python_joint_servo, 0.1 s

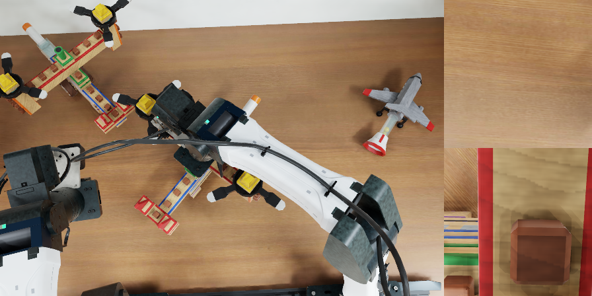R joints 48 113 102 -64 6 -2, 307 65 171, 23 13 -96, 75 -66 9, 31. L joints 11 56 55 -64 2 6, 218 283 209, 42 4 -91, 11 -99 0, 29. Camera 30 27 893, 36 -1 -93, -5 -100 -1
right.servo_j([0.829, 1.975, 1.778, -1.119, 0.097, -0.029])
right.gripper.move(0.031)
left.servo_j([0.195, 0.970, 0.965, -1.124, 0.034, 0.100])
left.gripper.move(0.029)

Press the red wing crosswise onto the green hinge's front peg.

right.servo_j([0.829, 1.986, 1.769, -1.122, 0.098, -0.030])
right.gripper.move(0.000)
left.gripper.move(0.030)
